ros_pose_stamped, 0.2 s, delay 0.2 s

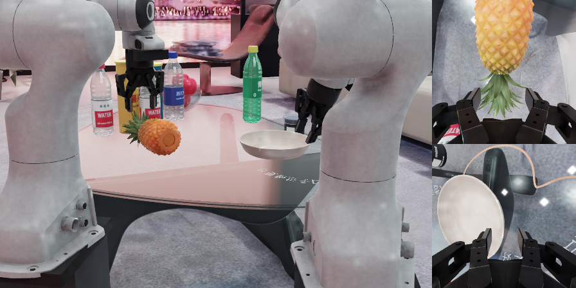R 481 -174 86, 35 28 -89, -68 -58 -45, 37. L 585 276 114, -1 0 -100, -71 70 1, 62. Camera -751 -170 399, 95 17 -27, 17 -98 0
right_pose: {position: {x: 0.4809, y: -0.1743, z: 0.0864}, orientation: {x: -0.882, y: 0.411, z: -0.102, w: 0.205}}
right_gripper: {position: 0.0369}
left_pose: {position: {x: 0.5847, y: 0.2755, z: 0.1140}, orientation: {x: 0.386, y: -0.922, z: -0.003, w: 0.003}}
left_gripper: {position: 0.0617}

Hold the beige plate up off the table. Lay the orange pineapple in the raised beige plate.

right_pose: {position: {x: 0.4814, y: -0.1733, z: 0.0843}, orientation: {x: -0.882, y: 0.409, z: -0.100, w: 0.210}}
right_gripper: {position: 0.0368}
left_pose: {position: {x: 0.5869, y: 0.2750, z: 0.1104}, orientation: {x: 0.385, y: -0.923, z: -0.001, w: 0.003}}
left_gripper: {position: 0.0618}
